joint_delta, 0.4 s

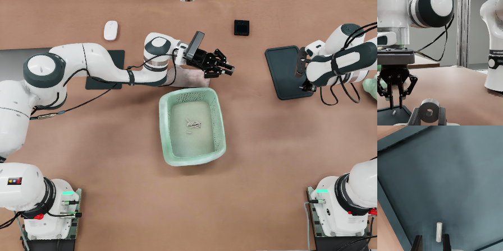R joints 0 14 5 -145 -2 159 -68, 452 -486 30, -1 1 -100, 96 -27 -1, 24. L joints 1 93 -70 -74 -22 135 117, 464 -145 147, -41 -91 0, -91 41 0, 21. Camera -94 18 1035, 35 0 -94, -1 -100 -1

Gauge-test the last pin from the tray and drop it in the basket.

R494517496497491521486501 L500500500500500500500479
